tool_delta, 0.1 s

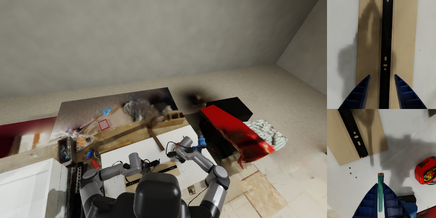R 182 1115 495, 4 99 14, -9 -13 99, 8. L -61 1160 393, 35 93 12, 41 -4 -91, 41. Camera 1229, 3 73 69, 100 -3 0

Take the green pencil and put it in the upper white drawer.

R500500500500500500492 L505480457499506482501
